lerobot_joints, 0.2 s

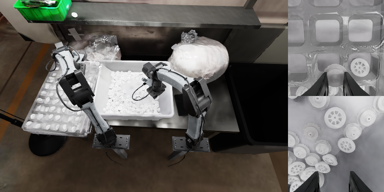R joints 38 109 84 -68 1 -5, 271 -25 84, -3 -4 -100, 68 -73 1, 34. L joints 33 117 105 -66 9 36, 387 448 135, 27 -2 -96, -7 -100 0, 20. Camera -178 38 901, 48 1 -88, 4 -100 0
{"right_j1.pos": 38.0, "right_j2.pos": 108.7, "right_j3.pos": 84.0, "right_j4.pos": -68.3, "right_j5.pos": 0.8, "right_j6.pos": -5.3, "right_grip.pos": 35, "left_j1.pos": 33.2, "left_j2.pos": 116.6, "left_j3.pos": 105.3, "left_j4.pos": -66.0, "left_j5.pos": 9.3, "left_j6.pos": 35.6, "left_grip.pos": 20}

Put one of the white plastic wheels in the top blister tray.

{"right_j1.pos": 40.0, "right_j2.pos": 111.3, "right_j3.pos": 85.4, "right_j4.pos": -65.3, "right_j5.pos": 0.1, "right_j6.pos": -4.6, "right_grip.pos": 34, "left_j1.pos": 33.9, "left_j2.pos": 117.4, "left_j3.pos": 107.2, "left_j4.pos": -66.5, "left_j5.pos": 11.1, "left_j6.pos": 36.4, "left_grip.pos": 16}
